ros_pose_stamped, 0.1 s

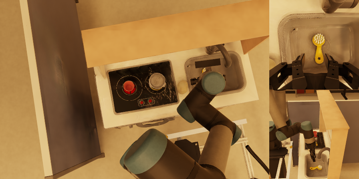R 382 -237 95, 18 -17 -97, -8 -99 15, 44. Camera 212 96 1415, 14 -2 -99, -18 -98 0
pose: {position: {x: 0.3823, y: -0.2368, z: 0.0946}, orientation: {x: 0.992, y: -0.030, z: 0.095, w: 0.081}}
gripper: {position: 0.0438}

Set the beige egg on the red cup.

pose: {position: {x: 0.3672, y: -0.1836, z: 0.1485}, orientation: {x: 0.982, y: -0.123, z: 0.135, w: 0.051}}
gripper: {position: 0.0683}
